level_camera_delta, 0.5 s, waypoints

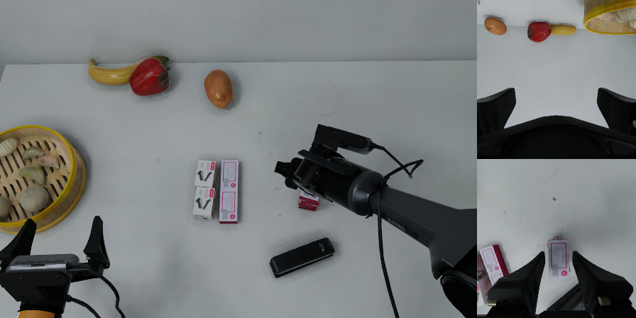R 118 761 311, 10 94 32, 94 2 -33, 48. L -293 634 188, -2 20 98, -100 3 -2, 100. Camera 830, -3 90 43, 100 3 0

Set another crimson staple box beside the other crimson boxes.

R500504500500498499489 L500500500500500500500
